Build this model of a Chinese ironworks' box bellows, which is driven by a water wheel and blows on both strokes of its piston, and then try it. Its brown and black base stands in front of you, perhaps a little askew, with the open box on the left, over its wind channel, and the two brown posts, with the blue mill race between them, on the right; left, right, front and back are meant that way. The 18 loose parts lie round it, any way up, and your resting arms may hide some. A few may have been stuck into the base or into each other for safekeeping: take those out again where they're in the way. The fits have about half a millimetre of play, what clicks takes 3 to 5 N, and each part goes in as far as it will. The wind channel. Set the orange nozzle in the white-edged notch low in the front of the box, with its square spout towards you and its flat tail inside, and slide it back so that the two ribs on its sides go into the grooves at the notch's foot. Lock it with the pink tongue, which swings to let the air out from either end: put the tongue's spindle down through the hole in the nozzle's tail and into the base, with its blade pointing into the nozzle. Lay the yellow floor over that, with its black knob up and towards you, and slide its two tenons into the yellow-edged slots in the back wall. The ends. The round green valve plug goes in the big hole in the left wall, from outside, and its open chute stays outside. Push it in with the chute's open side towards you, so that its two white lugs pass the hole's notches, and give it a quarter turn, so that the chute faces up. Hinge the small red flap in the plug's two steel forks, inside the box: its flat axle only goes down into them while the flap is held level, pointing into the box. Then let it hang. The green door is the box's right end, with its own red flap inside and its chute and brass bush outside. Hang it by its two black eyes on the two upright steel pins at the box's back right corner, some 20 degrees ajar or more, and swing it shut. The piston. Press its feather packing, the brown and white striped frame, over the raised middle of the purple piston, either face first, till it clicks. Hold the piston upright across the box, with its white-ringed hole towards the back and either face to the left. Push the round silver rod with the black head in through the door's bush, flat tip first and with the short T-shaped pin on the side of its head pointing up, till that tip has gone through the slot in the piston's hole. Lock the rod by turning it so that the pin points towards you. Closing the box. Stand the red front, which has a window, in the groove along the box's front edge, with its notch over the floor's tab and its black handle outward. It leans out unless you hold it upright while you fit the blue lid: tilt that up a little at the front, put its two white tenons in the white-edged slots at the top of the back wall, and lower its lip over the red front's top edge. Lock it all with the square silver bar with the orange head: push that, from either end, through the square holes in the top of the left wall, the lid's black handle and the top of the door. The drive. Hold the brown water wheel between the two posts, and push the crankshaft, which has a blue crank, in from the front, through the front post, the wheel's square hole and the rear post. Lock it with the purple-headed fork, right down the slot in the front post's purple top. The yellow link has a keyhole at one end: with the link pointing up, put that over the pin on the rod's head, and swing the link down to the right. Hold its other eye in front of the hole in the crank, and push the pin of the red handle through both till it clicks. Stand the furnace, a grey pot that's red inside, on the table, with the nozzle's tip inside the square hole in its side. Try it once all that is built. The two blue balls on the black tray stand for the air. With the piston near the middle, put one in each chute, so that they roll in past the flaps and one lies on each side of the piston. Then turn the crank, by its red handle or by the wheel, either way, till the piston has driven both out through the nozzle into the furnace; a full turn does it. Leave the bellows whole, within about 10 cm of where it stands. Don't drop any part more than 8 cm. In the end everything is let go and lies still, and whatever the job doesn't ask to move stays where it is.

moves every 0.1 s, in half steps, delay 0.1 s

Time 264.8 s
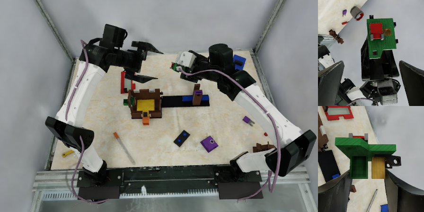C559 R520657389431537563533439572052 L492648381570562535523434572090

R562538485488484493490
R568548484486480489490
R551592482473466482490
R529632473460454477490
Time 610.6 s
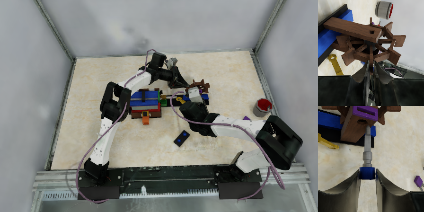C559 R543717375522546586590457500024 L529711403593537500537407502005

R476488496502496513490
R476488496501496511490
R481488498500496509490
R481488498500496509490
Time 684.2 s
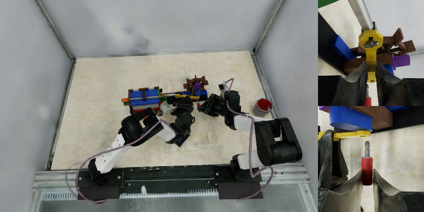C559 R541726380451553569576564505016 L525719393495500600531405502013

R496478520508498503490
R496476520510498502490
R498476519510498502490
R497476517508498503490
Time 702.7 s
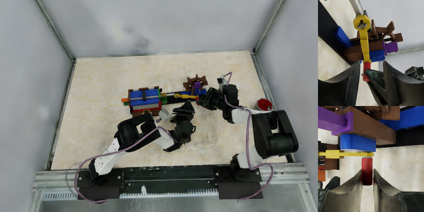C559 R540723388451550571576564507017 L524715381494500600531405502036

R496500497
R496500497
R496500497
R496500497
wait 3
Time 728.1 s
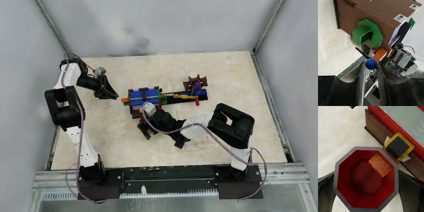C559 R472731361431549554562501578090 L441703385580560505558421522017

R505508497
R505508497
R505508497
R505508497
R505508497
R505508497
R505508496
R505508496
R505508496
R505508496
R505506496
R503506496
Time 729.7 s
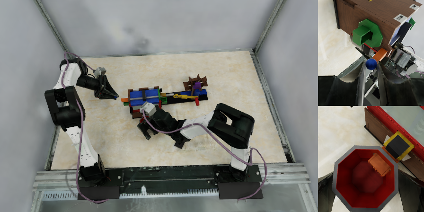C559 R473731361432550554562501578090 L441703385580560505558421522017

R514492488
R529482477
R540470467
R540444467
R537426471504500507500
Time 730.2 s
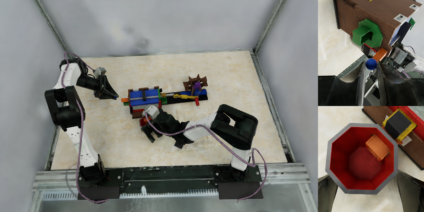C559 R480732357434553552562500578090 L441703385580560505558421522017

R539430465504498503500
R549446463500488487460
R558458460498480472460
R568468462495474458460
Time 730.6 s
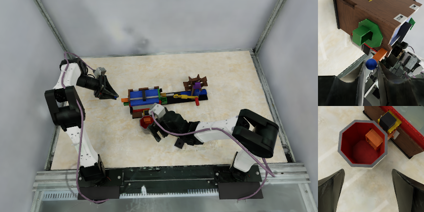C559 R487723352434556550558497581049 L441703385580560505558421522017

R574472464493468450475
R577472471495464445480 L507504501
R584476472493462441492 L514510502
R594486470492458433500 L519514502
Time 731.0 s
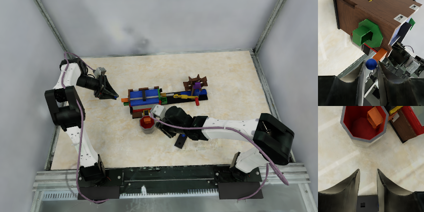C559 R497719349443573538542486590027 L441704385580560505558422523017

R600490467490454429500 L524514504
R605496469492452428500 L527512505
R608506470491452427500 L526510507
R603526474490456429500 L525508506
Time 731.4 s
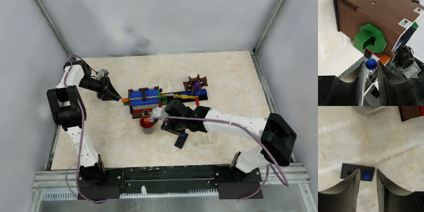C559 R508718347459587527520479596027 L444707385580560504558422525017

R598538481490460434500 L525506506
R577536489492472453500 L521502507
R555526500497482470500 L519500506
R536518505501490484500 L515496508
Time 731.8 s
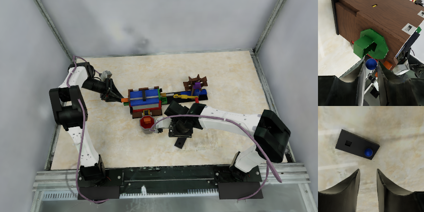C559 R519723344478596517499483598027 L447710385579561504558423525017

R529520504501496488500 L513496505
R523518502502498490500 L511494504
R518514505504500494500 L510492502
R512508505 L510492502
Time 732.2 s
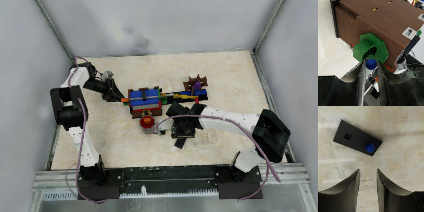C559 R521726343481597515496484599027 L448711386579561504558423525017

R510506506 L507490501
R506502508 L507490501
R506500508 L507488501
R508500507 L507488501
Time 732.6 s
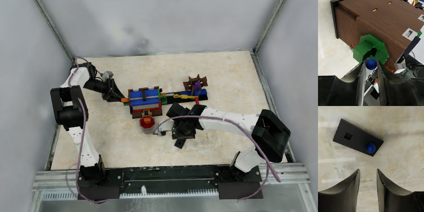C559 R522726344481597516496483599027 L448711386579561505558423525017

R508500507 L506490499
R507500505 L504492500
R504500505
hold
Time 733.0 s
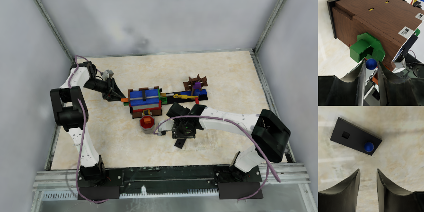C559 R522727344482597517496482598027 L449709386579561505558422523017

hold
hold
hold
R494508501498498501500 L501500502497500499506
R487514502498496501500
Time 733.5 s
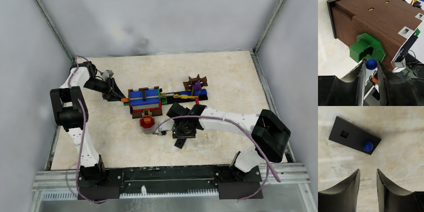C559 R523727345483597518496481598027 L449709386579561505558422523017

R483522502 L501500502497500499514
R479526502497494499500 L501500502499500498510
R476526501498492501500 L501500502499500498508
R473526500498492501500
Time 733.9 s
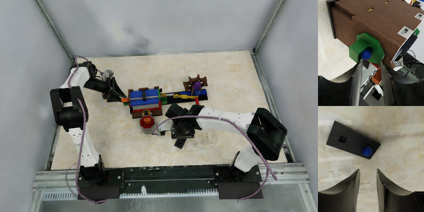C559 R521730346484597517495482598027 L449709386579560506558422523028

R476524501499494503500
R481524498
R485522496
R487518495
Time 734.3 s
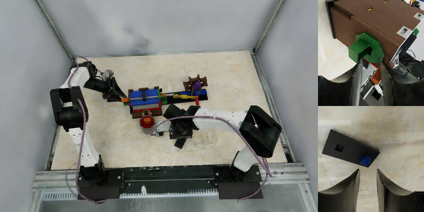C559 R520733347483597517494482598027 L449709386580560506558422523028

R485518496
R487516495 L500504500
R488514495 L500504500
R490512494 L500504500
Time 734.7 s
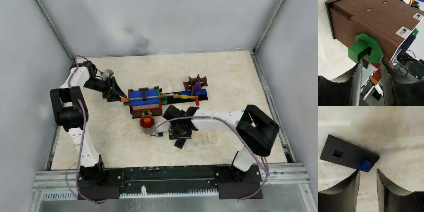C559 R519735347483597517494481598027 L449709386580560506558422523028

R490510494
R492508493
R492508493
R494506492
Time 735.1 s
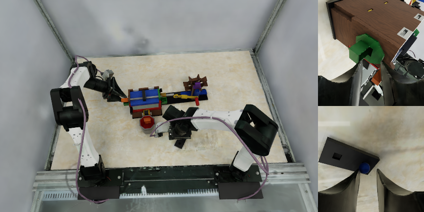C559 R519736347482597518494481598027 L449709386580560505558422523028

R494506492
R494504492
R494504492
R495502494
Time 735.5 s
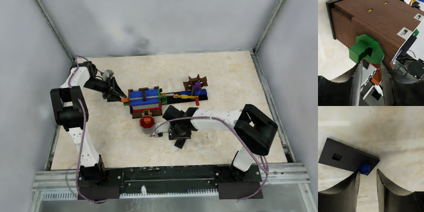C559 R518737347483597517494481598027 L449709386580560505558422523028

R496500495
R496500497
hold
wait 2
R497500495
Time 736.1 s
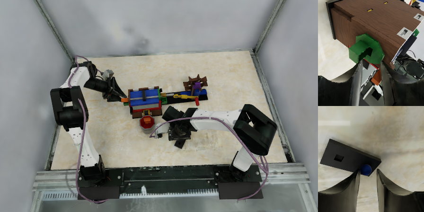C559 R518737347483597517493482598027 L449709386580560505558422523028

R496502491
R496502493
R498502496
hold
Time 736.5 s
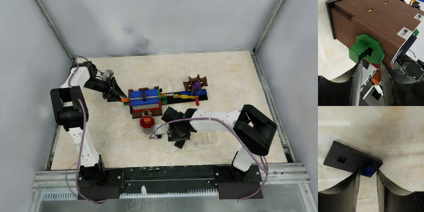C559 R517737346482597517491482598027 L449709386580560505558422523028

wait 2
R504504498500504500495
R504506498500502500495
R504506498500502500495
hold
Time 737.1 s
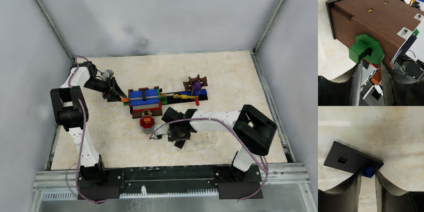C559 R518737346482597516492482598023 L449709386580560505558422523028

hold
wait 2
R500500500500502500495
R500500500500502500495
hold
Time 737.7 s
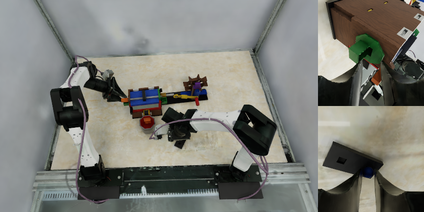C559 R517737346482597517492482598018 L449709386580560505558422523028

hold
hold
hold
R502500499499500498494
R502500499499500498494
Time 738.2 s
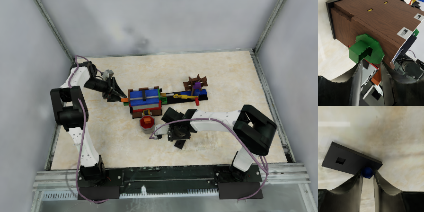C559 R517737346482597517492482598018 L449709386580560505558422523028

R502500499499500498495
R503500501500500500505
hold
R502500499500500500490
hold
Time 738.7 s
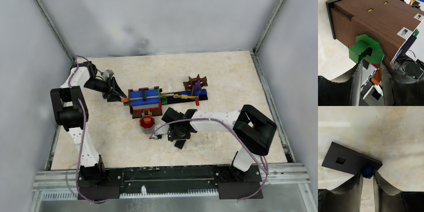C559 R517737346482597517492482598017 L449709386580560505558422523028

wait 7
R502494499 L494496501
R502488499 L489494501
R501464502 L481488503
R502438504 L472484502
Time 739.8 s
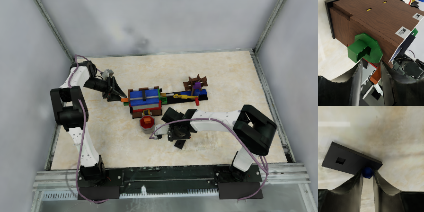C559 R517737346482597517492482598017 L449708386580560505558422523028

R497394517499500512490 L462480501
R489354532501500524490 L450480498
R481336556499500547490 L442474486510506506500
R485340570496498560490 L439468476524512513500
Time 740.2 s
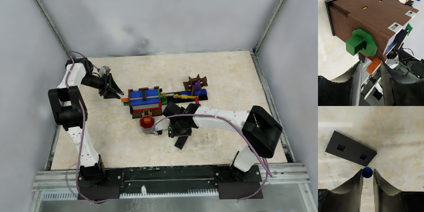C559 R517723349475596516496482598017 L444703388580560507558421521028

R488370575492492571490 L457466452541530520500
R481390574490486576490 L472458434555546526500
R466406577494482583490 L494456419563562529500
R453408585497480590490 L509466409563572529500
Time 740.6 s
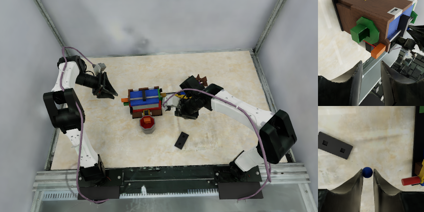C559 R520710361449585512507491599017 L440697382576565509565424495028

R436420601504480594490 L523492406557578530500
R426432612505482593490 L529510410552582528500
R420450599510482575490 L524520417550584529500
R419454584515484557490 L519522426549584527500
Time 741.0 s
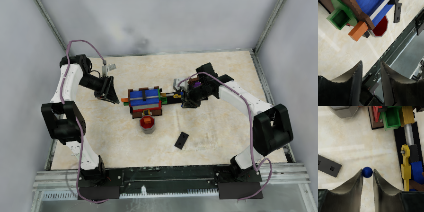C559 R515708375422562507510500600017 L447694370570571499562439450028

R428448562518486540490 L516524432549586527500
R439448548519490531490 L513526436549586527500
R450452534518490523490 L510528444548586525500
R457460526515492517490 L509530451548586525500
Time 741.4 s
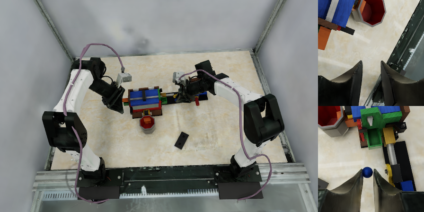C559 R509708382415552508508498600017 L453695359560579489538459417028

R463464520512492514490 L507532465550586525500
R469466522511494513490 L507534472550586525500
R472462520511494513490 L508532485553586523500
R474462519511494513490 L509530496553584523500
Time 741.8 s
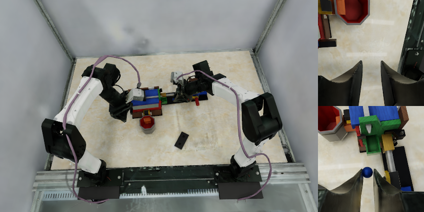C559 R507709382415552507507499600017 L457698351547587482500480402028

R476462519512494512490 L514526506556584524500
R477462518512494512490 L518524514558582523500
R477462516512494512490 L524520522560582522540
R478462515511494513490 L527514529562580523540
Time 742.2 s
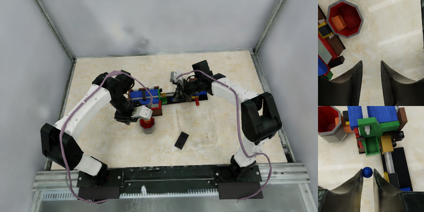C559 R506708383414551507507498600017 L462701349533593487459501409040

R482466513510494511490 L536506538564576522540
R488478508506496508490 L543502543566574521514
R495490503 L535500543555554517509
L520498541545538514500
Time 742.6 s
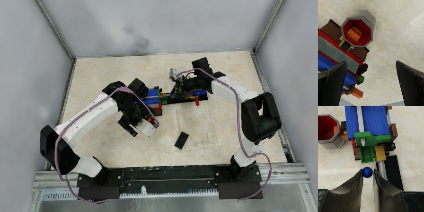C559 R504703385412546508505493600017 L470701350523597500427518434079

L510496538534522510500
R502504499 L504498531529516508500
R502504499 L502500523521512507500
L501502520518508505500
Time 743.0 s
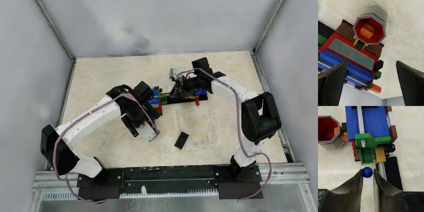C559 R503703385411546507505494600017 L473700353521597509420522444080

L497502517515504504500
L496502515512504503500
L494504514511502504500
L493504512511502504500
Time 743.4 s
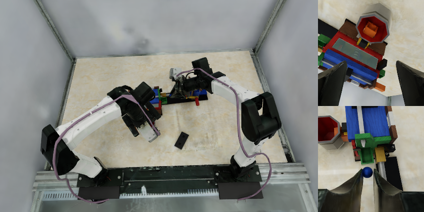C559 R503703385411546507505494600017 L473700354521597510419523446080

L493504512511500504500
L493504512510500502500
L494502510508500503500
L497500508507500501500
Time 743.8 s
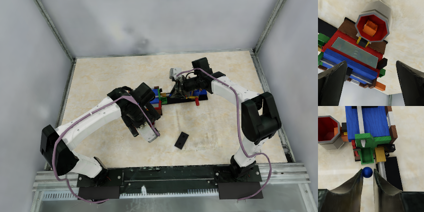C559 R503703385411546507505494600017 L473701354520597513418524447080

L499498507
hold
hold
hold
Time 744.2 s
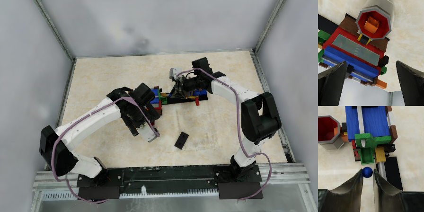C559 R503703385411546507505494600017 L472700356520597515418525448080

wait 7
R493506499
R487510500
R480512501
R477514502
R477514507
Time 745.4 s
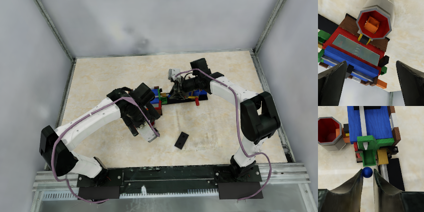C559 R501705384412546505504495600017 L472700356520597515418525448080

R478514509
R478512511
R480512510
R483508511
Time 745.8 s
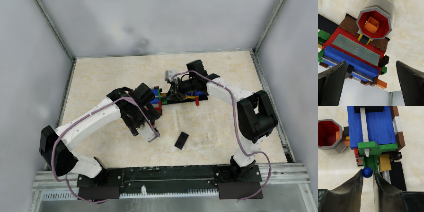C559 R498707383412546505503496600017 L472700356520597515418525448080

R485508510
R487506509
R487506511
R489506510
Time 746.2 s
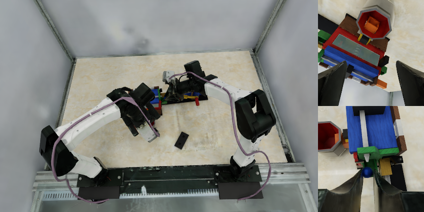C559 R496707383412546505504495600017 L472700356520597515418525448080

R491506509
R494504510
R493502508
R495502509
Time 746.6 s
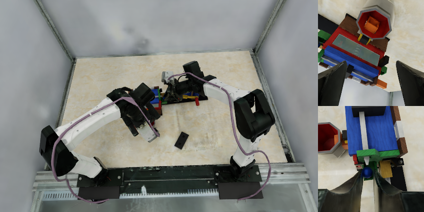C559 R495708384412546506504495600017 L472700356520597515418525448080

R495502509
R497502508
R497502508
R496500506
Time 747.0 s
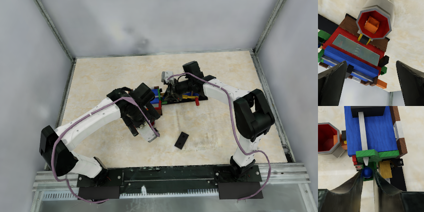C559 R495708384412546506504495600017 L472700355520597515418525448080

R497500504
hold
hold
hold
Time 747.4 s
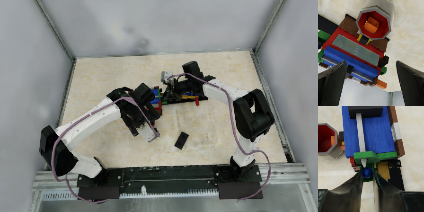C559 R495708385412546507505494600017 L472700355520597515418525448080

hold
R502500499500500500506
hold
hold
hold
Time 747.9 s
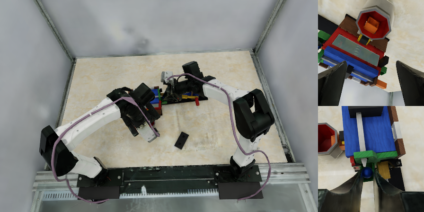C559 R495708384412547507505494600017 L472700355520597515418525448080

hold
R500498500500500500514
R500498500500500500509
R500498500500500500506
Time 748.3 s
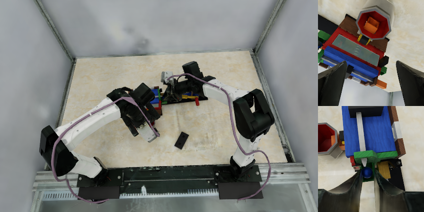C559 R495708384412547507505494600028 L472700355520597515418525448080

hold
hold
hold
hold
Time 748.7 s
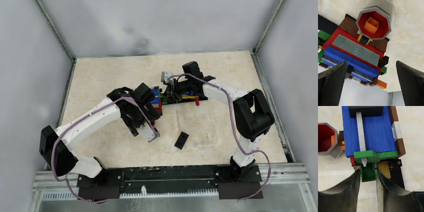C559 R495708384412547507505494600026 L472700355520597515418525448080

hold
hold
hold
hold
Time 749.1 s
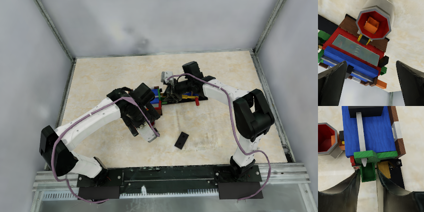C559 R495708384412547507505494600026 L472700355520597515418525448080

hold
hold
hold
hold
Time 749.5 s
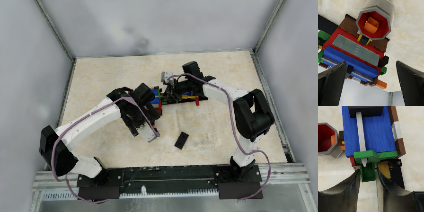C559 R495708384412547507505494600026 L472700355520597515418525448080

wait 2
R518490500
R535482499
R556474488500506500500
R572462478502512504500
R592462461504534507482
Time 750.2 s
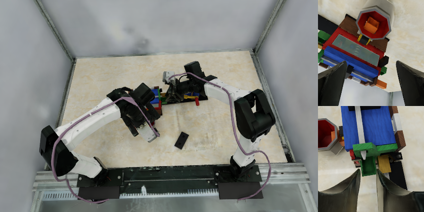C559 R500708384413548510509496600026 L472700355520597515418525448080

R603472452504552509482
R606490457503570512488
R603494479506582513500
R598502499509590513500
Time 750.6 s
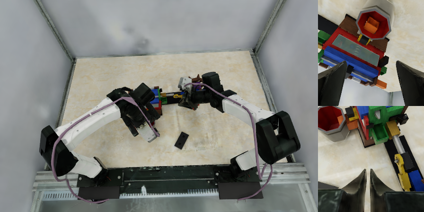C559 R516708372417546531534497594006 L472700355520597515418525448080

R597508508509594513500
R597514517509596513500
R596516520509596513500
R595522529509598513500
